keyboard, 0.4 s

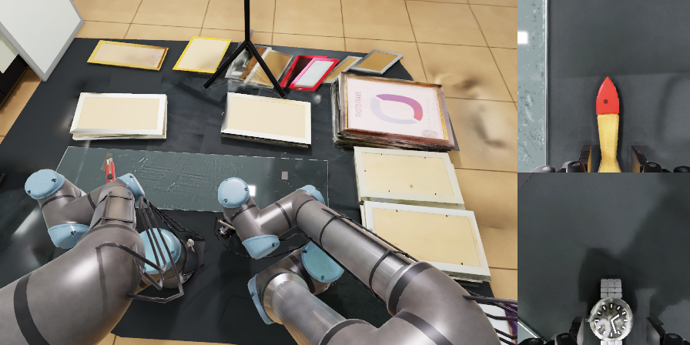R -42 908 261, 1 100 0, -80 1 -60, 61. L -501 915 283, 0 100 0, -5 0 -100, 40. Camera 940, 2 89 46, 100 -2 0

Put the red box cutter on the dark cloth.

R> d22 r61 w35 e5 j1 z27 L> a2 r60 w13 e4 z15
